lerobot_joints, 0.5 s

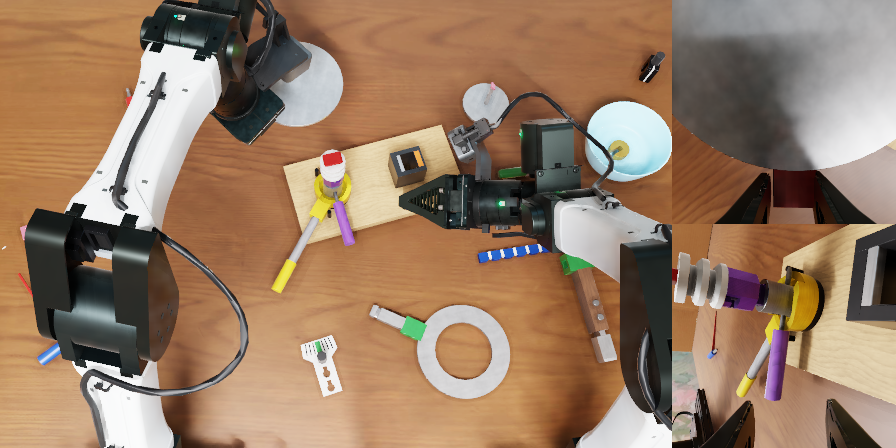R joints 8 109 51 0 -60 15, 354 -62 82, 17 89 -43, 28 -46 -84, 31. L joints -13 119 107 -65 5 31, 444 146 144, 21 -12 -97, -69 -72 -6, 19. Camera 35 35 898, 33 1 -94, 1 -100 0
{"right_j1.pos": 8.1, "right_j2.pos": 108.6, "right_j3.pos": 51.4, "right_j4.pos": -0.2, "right_j5.pos": -59.6, "right_j6.pos": 15.4, "right_grip.pos": 33, "left_j1.pos": -12.7, "left_j2.pos": 119.0, "left_j3.pos": 106.8, "left_j4.pos": -65.2, "left_j5.pos": 4.9, "left_j6.pos": 30.9, "left_grip.pos": 20}

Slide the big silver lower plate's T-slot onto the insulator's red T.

{"right_j1.pos": 9.6, "right_j2.pos": 113.8, "right_j3.pos": 53.5, "right_j4.pos": 2.7, "right_j5.pos": -67.2, "right_j6.pos": 17.8, "right_grip.pos": 32, "left_j1.pos": -8.8, "left_j2.pos": 106.1, "left_j3.pos": 91.7, "left_j4.pos": -69.7, "left_j5.pos": 13.7, "left_j6.pos": 65.0, "left_grip.pos": 1}
